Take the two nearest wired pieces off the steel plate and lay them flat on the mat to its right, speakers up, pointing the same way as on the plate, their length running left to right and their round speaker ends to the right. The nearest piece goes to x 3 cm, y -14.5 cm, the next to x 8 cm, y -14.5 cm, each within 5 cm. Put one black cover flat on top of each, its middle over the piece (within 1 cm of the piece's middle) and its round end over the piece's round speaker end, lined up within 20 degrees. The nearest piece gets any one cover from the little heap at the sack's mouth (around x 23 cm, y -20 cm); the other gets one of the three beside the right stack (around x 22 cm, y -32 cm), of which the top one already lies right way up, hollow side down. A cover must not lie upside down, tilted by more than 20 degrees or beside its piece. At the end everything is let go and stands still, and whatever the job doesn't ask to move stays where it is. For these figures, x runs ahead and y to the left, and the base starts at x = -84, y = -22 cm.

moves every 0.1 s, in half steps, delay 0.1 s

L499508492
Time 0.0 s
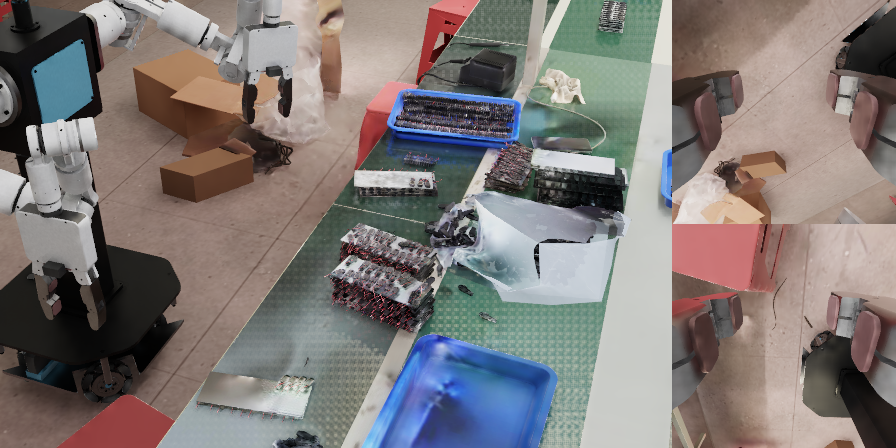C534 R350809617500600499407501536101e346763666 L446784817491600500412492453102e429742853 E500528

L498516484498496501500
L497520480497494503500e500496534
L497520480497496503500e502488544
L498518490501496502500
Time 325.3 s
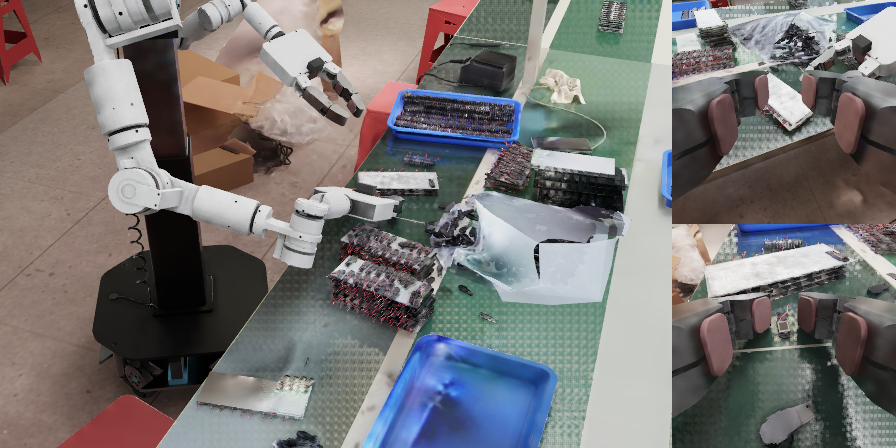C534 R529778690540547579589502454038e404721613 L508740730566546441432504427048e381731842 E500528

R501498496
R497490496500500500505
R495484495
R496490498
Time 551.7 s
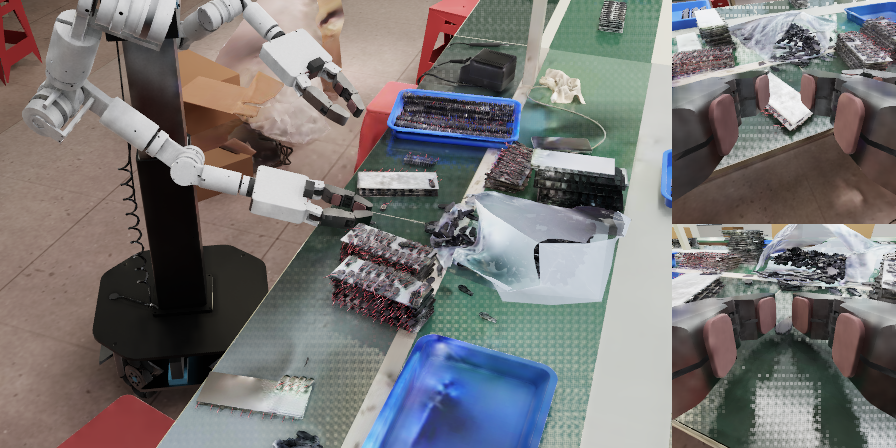C534 R517775670597525496495504400023e344704693 L508740730566546441432504426047e381731842 E500528

hold
hold
hold
hold
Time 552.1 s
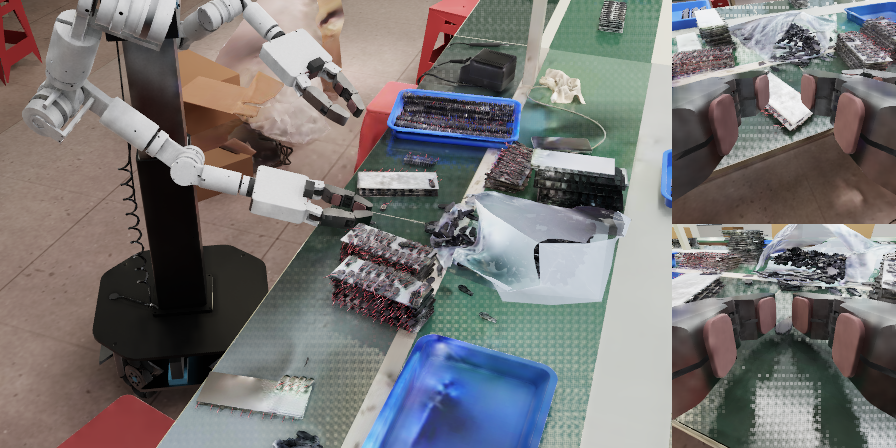C534 R517775670597525496495504400023e344704693 L508740730566546441432504426047e381731842 E500528

hold
hold
hold
hold
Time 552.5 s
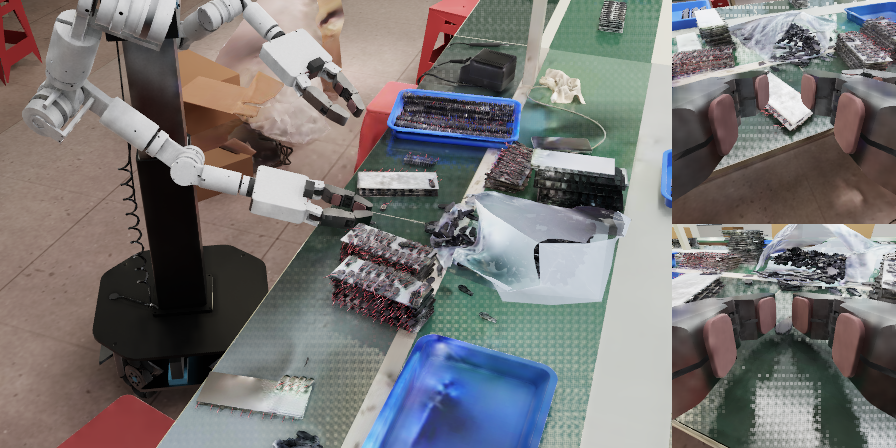C534 R517775670597525496495504400023e344704693 L508740730566546441432504426047e381731842 E500528

hold
hold
hold
hold
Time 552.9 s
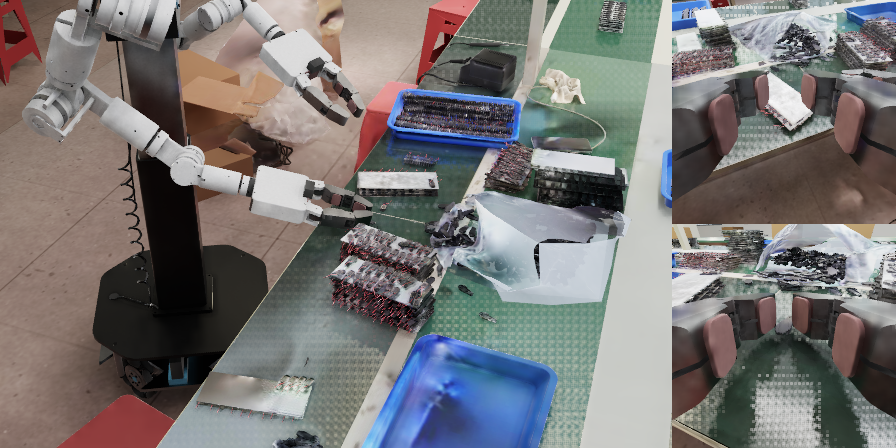C534 R517775670597525496495504400023e344704693 L508740730566546441432504426048e381731842 E500528

hold
hold
hold
hold
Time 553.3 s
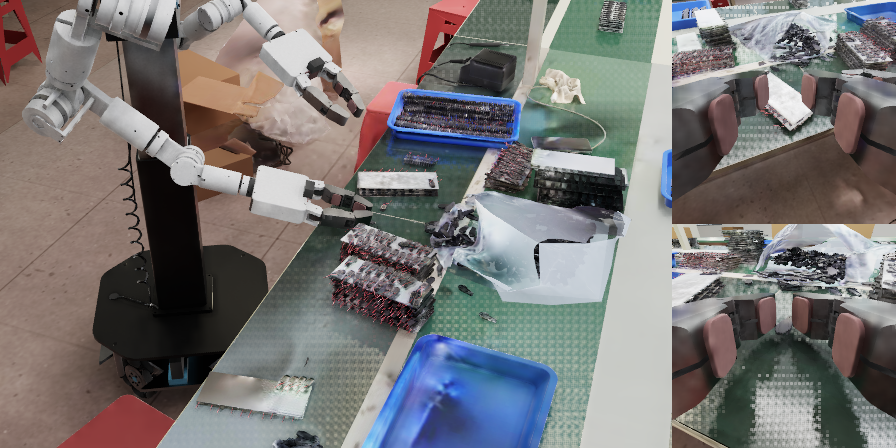C534 R517775670597525496495504400023e344704693 L508740730566546441432504426048e381731842 E500528

hold
hold
hold
hold
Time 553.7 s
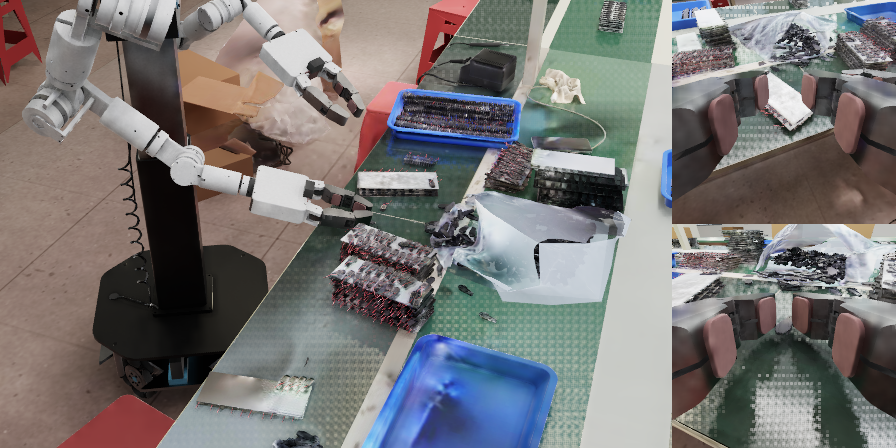C534 R517775670597525496495504400023e344704693 L508740730566546441432504426048e381731842 E500528

hold
hold
hold
hold
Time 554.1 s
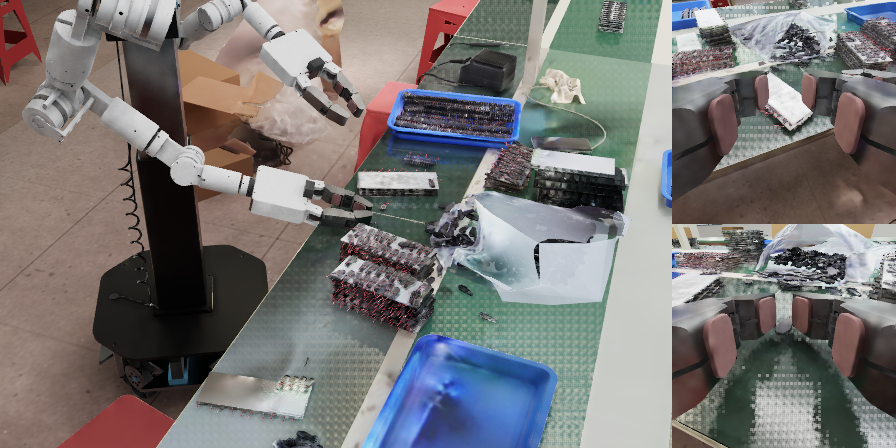C534 R517775670597525496495504400023e344704693 L508740730566546441432504426048e381731842 E500528

hold
hold
hold
hold
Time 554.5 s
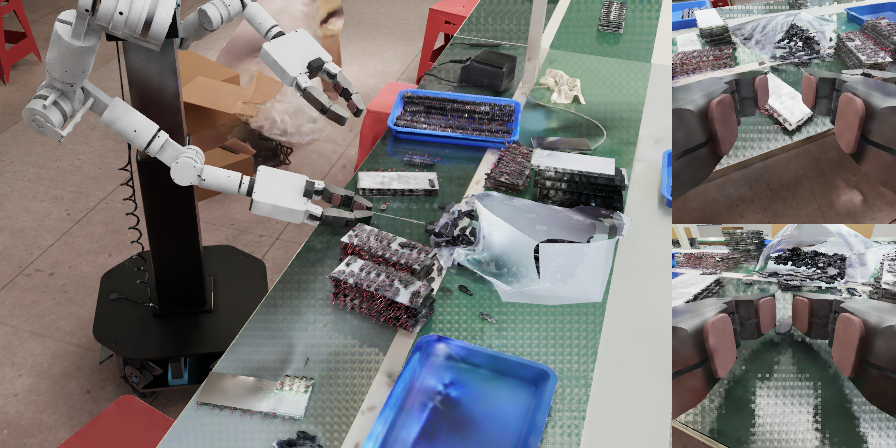C534 R517775670597525496495504400023e344704693 L508740730566546441432504426047e381731842 E500528

hold
hold
hold
hold
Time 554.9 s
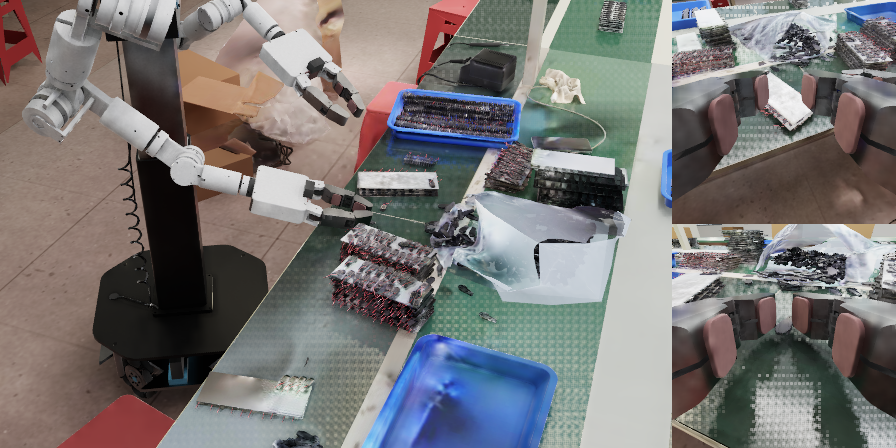C534 R517775670597525496495504400023e344704693 L508740730566546441432504426047e381731842 E500528

hold
hold
hold
hold
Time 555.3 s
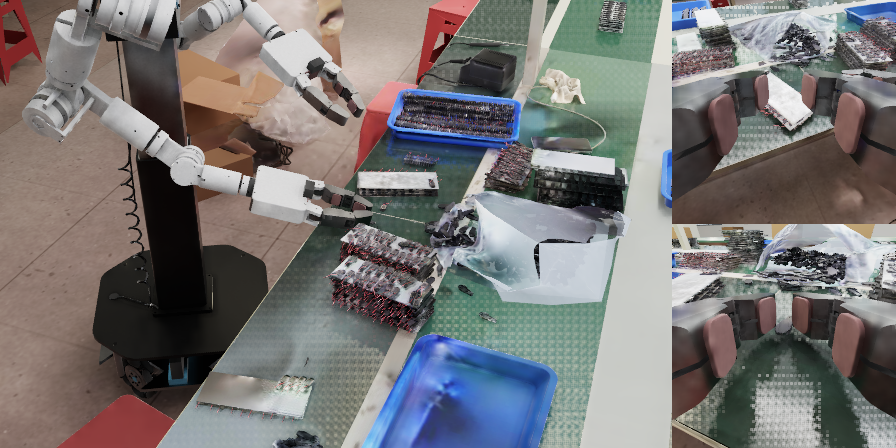C534 R517775670597525496495504400023e344704693 L508740730566546441432504426047e381731842 E500528

hold
hold
hold
hold
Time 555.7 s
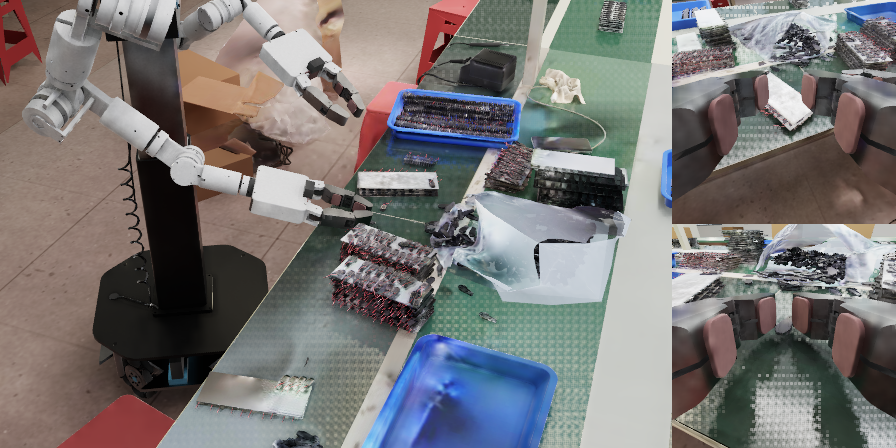C534 R517775670597525496495504400023e344704693 L508740730566546441432504426048e381731842 E500528

hold
hold
hold
hold
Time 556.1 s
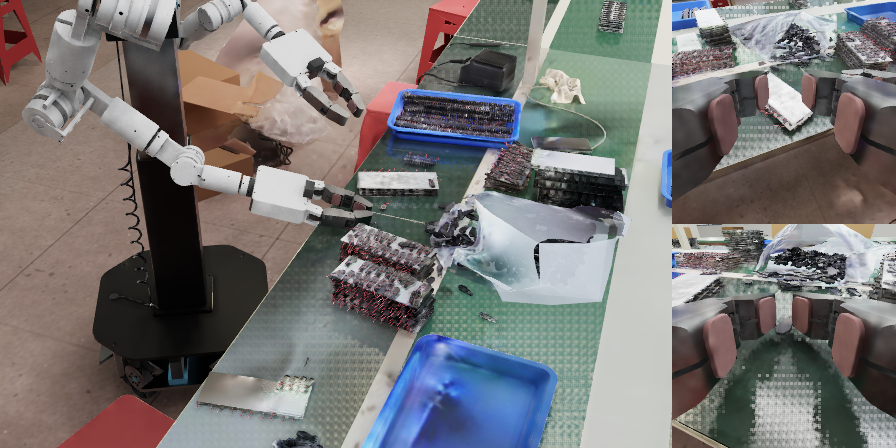C534 R517775670597525496495504400023e344704693 L508740730566546441432504426046e381731842 E500528

hold
hold
hold
hold
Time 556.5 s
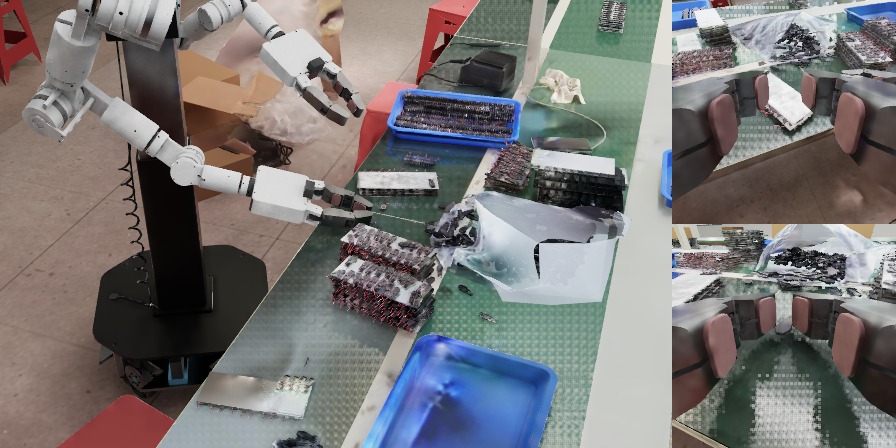C534 R517775670597525496495504400023e344704693 L508740730566546441432504426046e381731842 E500528

hold
hold
hold
hold
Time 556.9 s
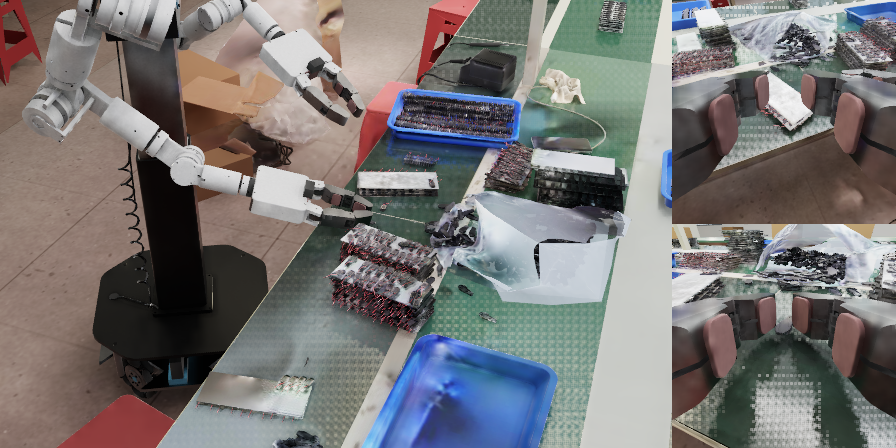C534 R517775670597525496495504400023e344704693 L508740730566546441432504426047e381731842 E500528

hold
R500494500
R500490500
R500482502500490502500
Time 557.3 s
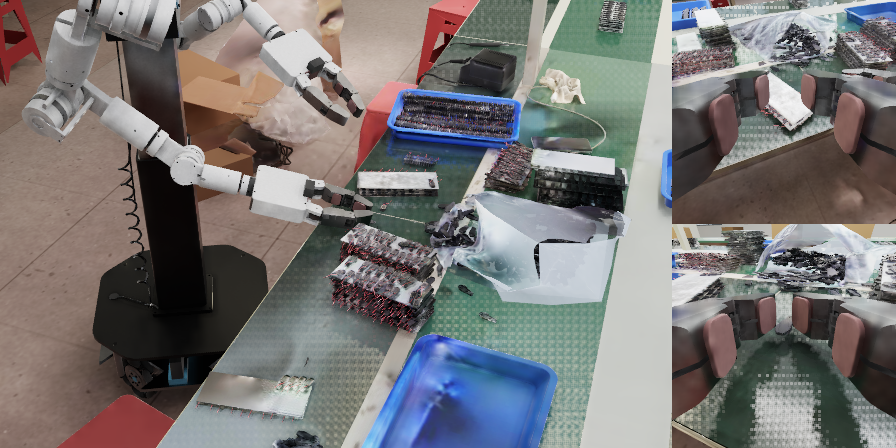C534 R517774670597525496495503400023e344704691 L508740730566546441432504426045e381731842 E500528

R499474504499480504500
R499474504498480502500
R501482506498474504500e477528346
R504482513499464504500
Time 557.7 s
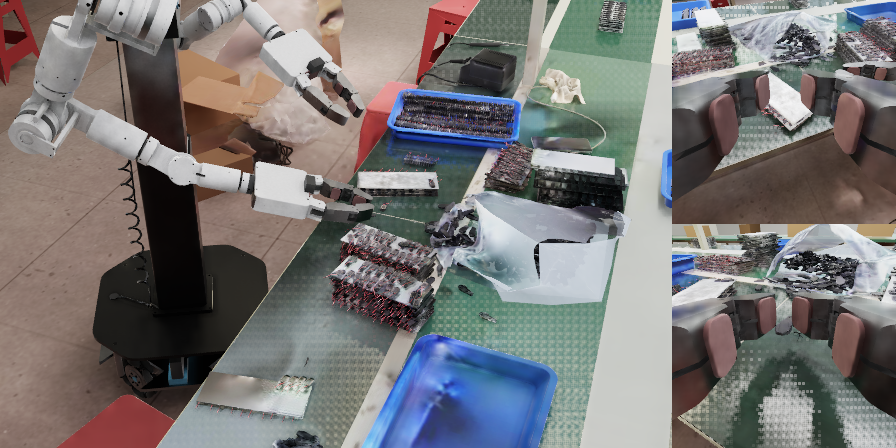C534 R518770671596527508507506400023e339708671 L508740730566546441432504427045e381731842 E500528

R507480511494460503500
R510482517493460505500
R509488511496476503500
R507492509494476501500
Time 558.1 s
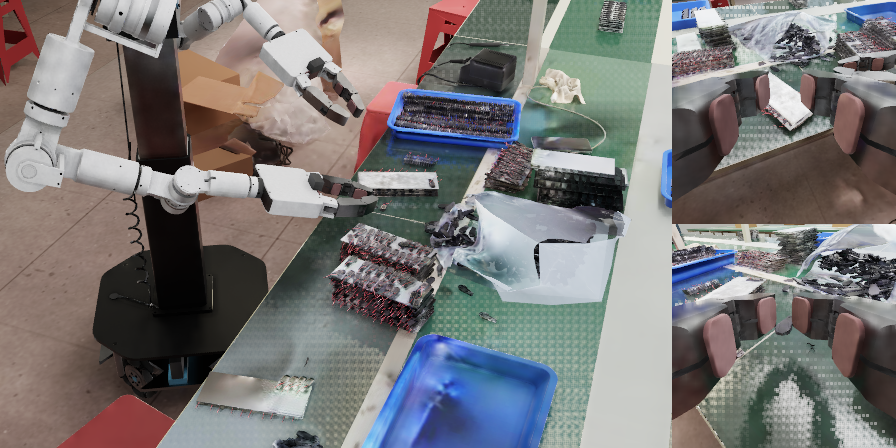C534 R519767674590531531531505405023e343710625 L508740730566546441432504426045e381731842 E500528

R506492519498466504500
R508494515494460503500
R510498513494462503500
R512500514493462505500
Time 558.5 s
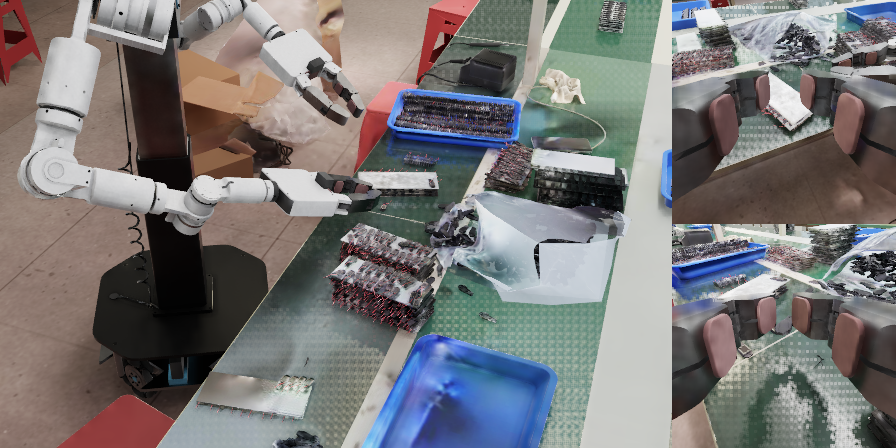C534 R520765679579534551553505415023e360704597 L508740730566546441432504427045e381731842 E500528

R514498514494462503500
R517500510494464501500e595492464
R519500512494464503500e593506486
R521500513494464503500
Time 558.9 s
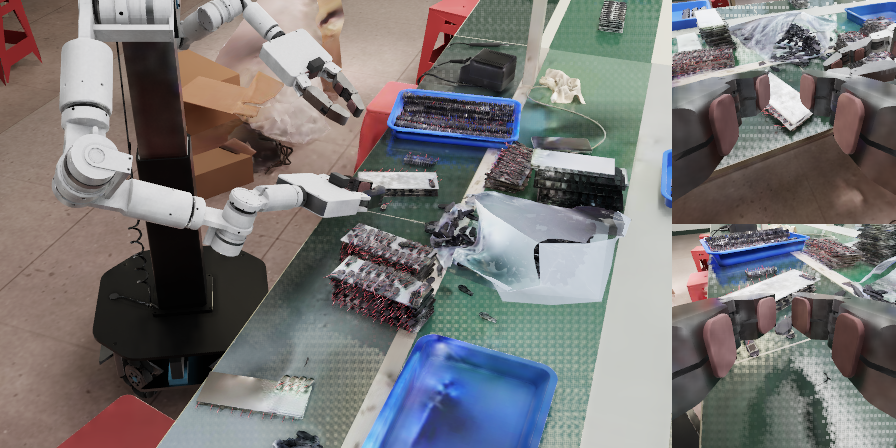C534 R521766684560539570575505434023e382699583 L508740730566546441432504426045e381731842 E500528

R523500511494464501500
R520502515496468499500
R520500517496474499500
R514500520496476501500
